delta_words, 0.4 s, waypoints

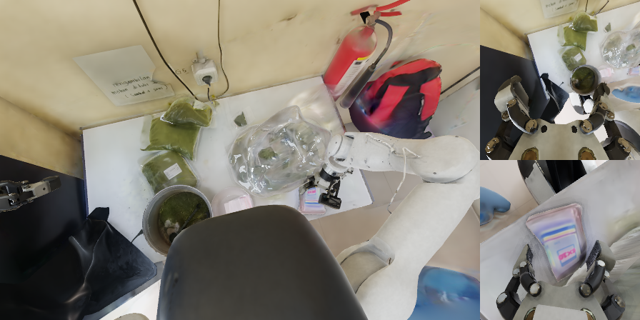R 287 935 119, -25 80 -54, -95 -9 31, 109. L -402 435 86, 1 83 56, 100 -1 0, 120. Camera 951, 0 96 27, 100 0 0

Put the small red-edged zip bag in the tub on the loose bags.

R down 8 near 1 tipaway 0 close 1
